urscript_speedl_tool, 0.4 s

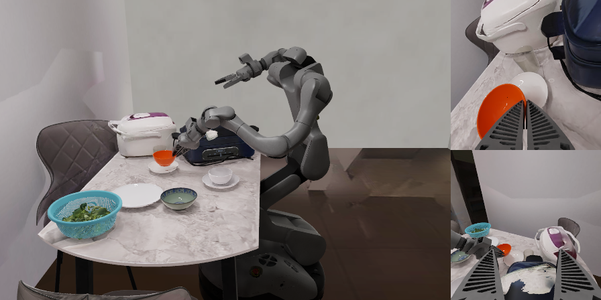R -24 407 2126, -87 35 -35, -36 2 93, 119. L -251 707 1866, -57 70 43, 81 40 43, 4. Camera 810, 0 34 94, 100 0 0

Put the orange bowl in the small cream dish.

speedl(in_tool([0.000, 0.000, 0.000, 0.00, 0.00, 0.00]), a=5) # right
rq_move(2) # right
speedl(in_tool([0.052, 0.040, 0.090, -0.29, 0.19, 0.32]), a=5) # left
rq_move(255) # left
